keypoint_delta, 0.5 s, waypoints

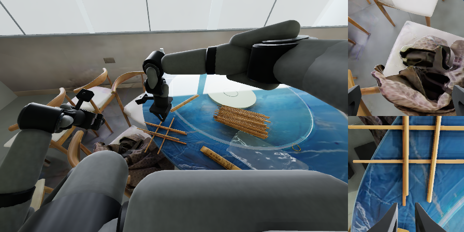R -50 393 365, 0 100 0, 30 0 95, 17. L -361 386 357, -4 76 65, 96 21 -18, 89. Base. Camera 549, 0 72 70, 100 0 0

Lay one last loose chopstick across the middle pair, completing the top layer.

done
